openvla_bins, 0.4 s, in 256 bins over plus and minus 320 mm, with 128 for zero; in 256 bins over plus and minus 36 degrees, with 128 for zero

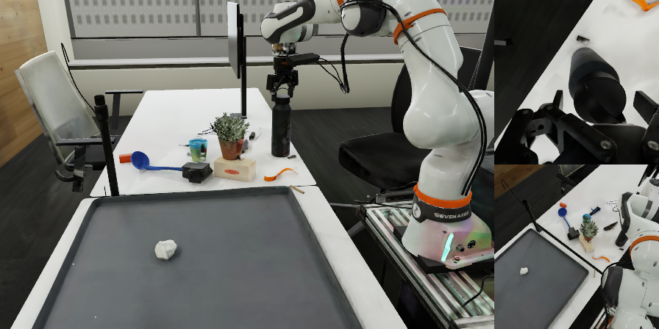R 136 -250 1500, 1 92 40, -74 27 -62, 88. Camera 593, 0 -92 -40

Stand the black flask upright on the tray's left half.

128 128 128 128 128 128 242
